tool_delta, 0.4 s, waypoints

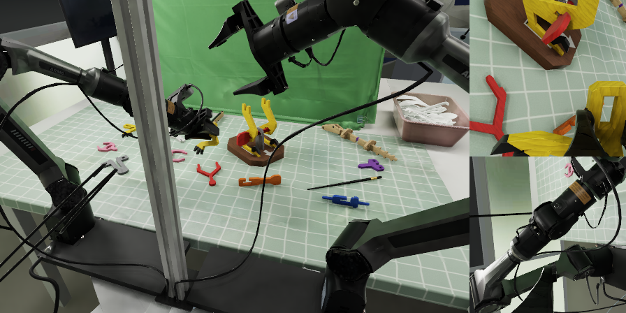R -8 144 513, -71 51 49, 47 86 -20, 80. L -63 372 710, 69 57 44, 72 -58 -38, 26. Camera 531, 0 54 84, 100 0 0

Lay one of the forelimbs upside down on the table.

R431472462505474523501 L503587459459514515474
